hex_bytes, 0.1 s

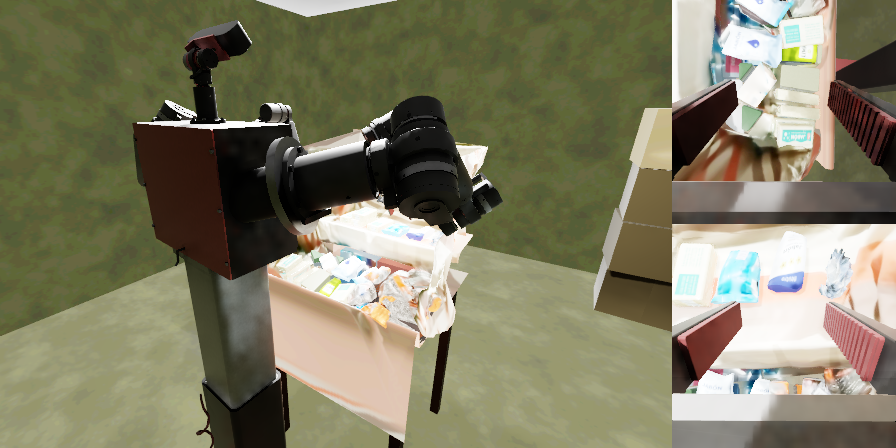R 234 368 1108, 40 79 47, 76 0 -65, 71. L -88 365 1141, 26 94 -22, -58 -3 -81, 77. Camera 506, 0 34 94, 100 0 0

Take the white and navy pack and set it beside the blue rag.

7FE80F8148008008002A380080080080080080016F
